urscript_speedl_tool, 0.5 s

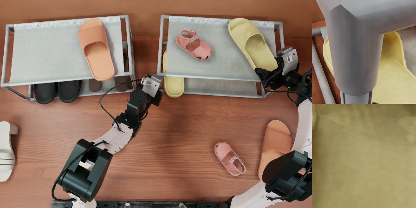R 402 755 364, -41 54 74, 87 0 48, 80. L 9 844 340, 46 31 83, 87 0 -49, 12. Camera 969, 0 96 28, 100 0 0

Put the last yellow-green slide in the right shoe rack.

speedl(in_tool([0.018, -0.004, -0.007, 0.00, 0.00, 0.00]), a=5) # right
rq_move(79) # right
speedl(in_tool([0.000, 0.000, -0.001, 0.00, 0.00, 0.00]), a=5) # left
rq_move(255) # left
